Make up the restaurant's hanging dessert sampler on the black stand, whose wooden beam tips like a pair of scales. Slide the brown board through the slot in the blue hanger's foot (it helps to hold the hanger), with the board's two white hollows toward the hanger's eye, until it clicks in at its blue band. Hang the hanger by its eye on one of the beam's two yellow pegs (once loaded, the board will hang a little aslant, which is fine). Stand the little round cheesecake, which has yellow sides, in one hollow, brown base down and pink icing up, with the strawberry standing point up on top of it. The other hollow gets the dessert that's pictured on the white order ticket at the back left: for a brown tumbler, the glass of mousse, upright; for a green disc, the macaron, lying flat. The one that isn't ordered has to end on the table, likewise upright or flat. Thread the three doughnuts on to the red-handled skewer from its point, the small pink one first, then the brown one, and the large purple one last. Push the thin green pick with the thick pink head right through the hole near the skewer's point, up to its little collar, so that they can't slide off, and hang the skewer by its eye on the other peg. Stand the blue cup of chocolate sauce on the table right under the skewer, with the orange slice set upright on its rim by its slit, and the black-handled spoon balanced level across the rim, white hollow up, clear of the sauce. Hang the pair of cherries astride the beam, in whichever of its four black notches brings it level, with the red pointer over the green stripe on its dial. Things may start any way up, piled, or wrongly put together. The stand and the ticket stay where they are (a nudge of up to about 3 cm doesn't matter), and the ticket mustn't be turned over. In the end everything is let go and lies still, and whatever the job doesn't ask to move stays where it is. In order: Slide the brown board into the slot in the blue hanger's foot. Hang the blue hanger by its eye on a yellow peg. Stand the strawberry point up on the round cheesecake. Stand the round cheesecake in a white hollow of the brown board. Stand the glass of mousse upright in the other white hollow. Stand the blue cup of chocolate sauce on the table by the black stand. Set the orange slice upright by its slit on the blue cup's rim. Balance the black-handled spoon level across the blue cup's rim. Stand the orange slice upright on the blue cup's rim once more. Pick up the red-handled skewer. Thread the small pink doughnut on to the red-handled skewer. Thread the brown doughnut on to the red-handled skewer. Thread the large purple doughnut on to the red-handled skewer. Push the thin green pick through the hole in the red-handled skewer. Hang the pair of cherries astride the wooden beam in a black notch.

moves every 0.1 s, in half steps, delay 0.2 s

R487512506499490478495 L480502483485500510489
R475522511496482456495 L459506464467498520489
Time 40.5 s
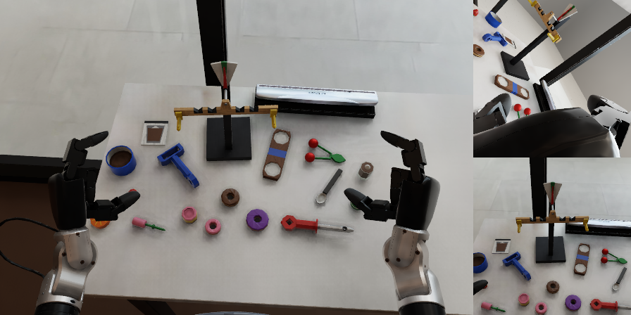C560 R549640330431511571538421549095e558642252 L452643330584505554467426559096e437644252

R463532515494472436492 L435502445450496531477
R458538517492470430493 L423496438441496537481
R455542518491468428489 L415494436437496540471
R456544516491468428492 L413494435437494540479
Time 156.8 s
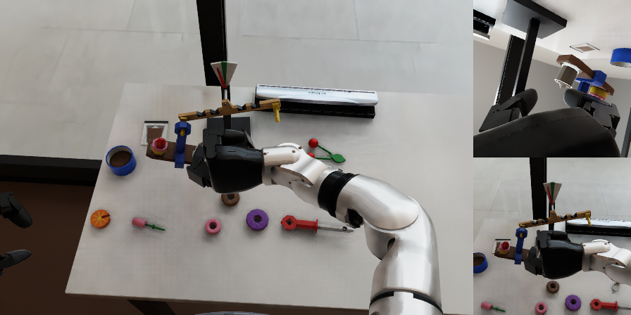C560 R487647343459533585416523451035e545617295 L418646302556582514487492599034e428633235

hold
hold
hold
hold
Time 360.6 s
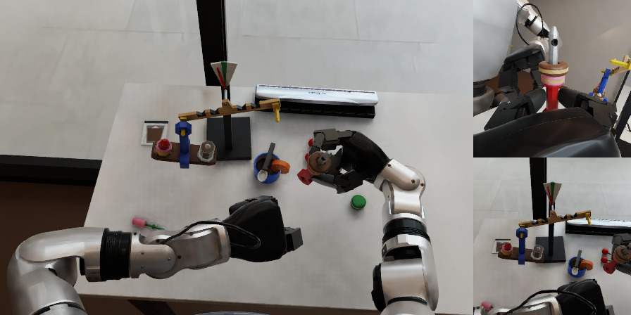C560 R528645328409495459461477589014e553634280 L508660308501596526600499497054e440626287

L500528544502500501505
L501526531502502501505
L499526521502502501505
L502524513500502500505
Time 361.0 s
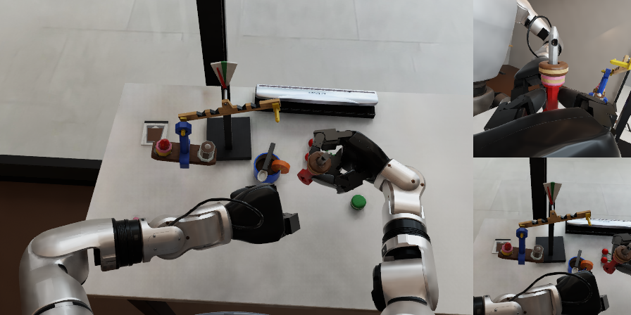C560 R528645328409495459461477589014e553634280 L508666316501597526600499497054e443626288

L500518507500502500505
L501516503500500500505
L500516500500502500505
L503518499502502501505
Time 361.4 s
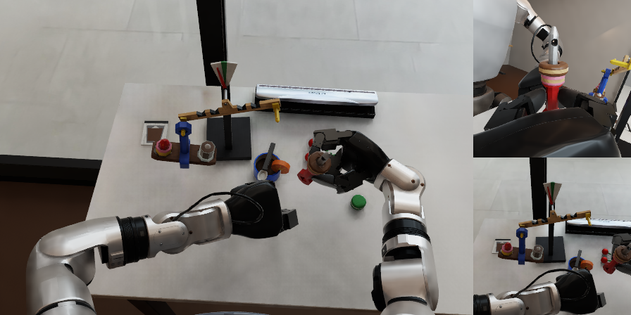C560 R528645328409495459461477589014e553634280 L508669319502597526600499497054e445627289

L501518503502502501505
L502520501502502501505
L500512500502500501505
L501508498502502501505
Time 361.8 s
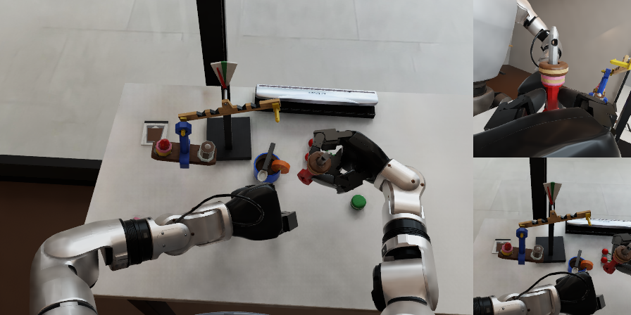C560 R528645328409495459461477589014e553634280 L508672319502597526600499497054e446629288

L501502498502502501505
L501502498502502501505
L501502498502502501460
L501500498502502501460
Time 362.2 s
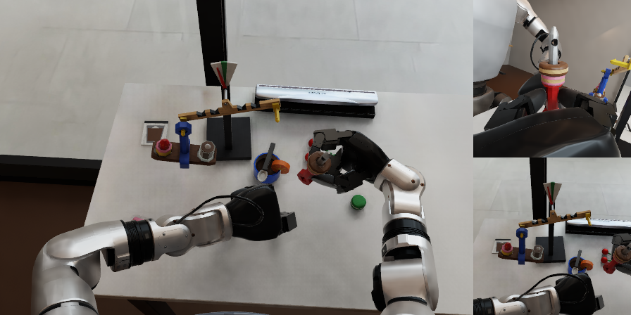C560 R528645328409495459461477589014e553634280 L508673319502597526600499498054e446629288

L501502498500502500460
L501502498500502500466
L501500498500502500466
L502500497500502500466
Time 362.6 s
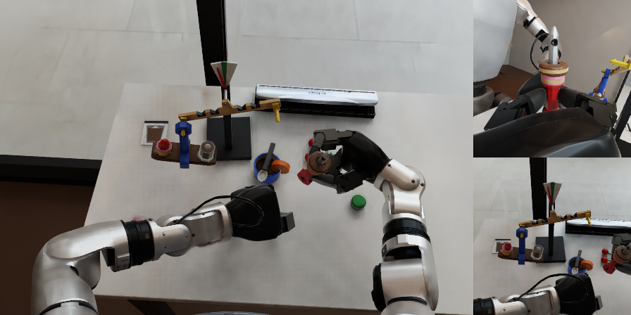C560 R528645328409495459461477589014e553634280 L508673319501597526600499498038e446629288

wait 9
Le501524482
Le503546463
L498498503e512560452
L496500507e521556452
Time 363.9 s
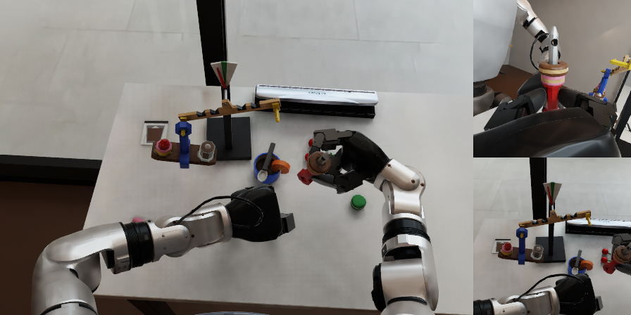C560 R528645328409495459461477589014e553634280 L508673319503597526600498497038e447631286

L493500508
L492500509501498505490
L492500505
hold
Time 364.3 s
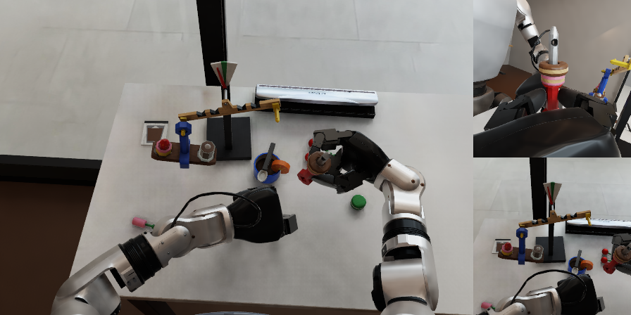C560 R528645328409495459461477589014e553634280 L509673319503597526600498496038e449640279

hold
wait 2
L501476498
L501454498
L506428494502506501490
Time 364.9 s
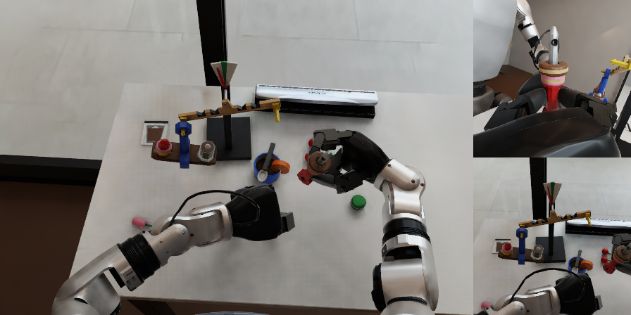C560 R528645328409495459461477589014e553634280 L508673319501596526600500498038e449640279

L509416493502510504490
L507434492502510504490
L509434489501512505490
L509430489502514508490
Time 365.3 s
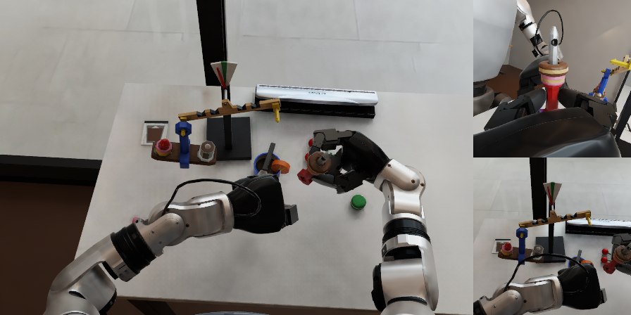C560 R528645328409495459461477589014e553634280 L508662319499596528600502494038e448637282

L512416488502518508490
R488500493503492499490 L510416487501518510490
R475500488503486499490 L508416486501518510490
R466500482503480499490 L508418486500516512490
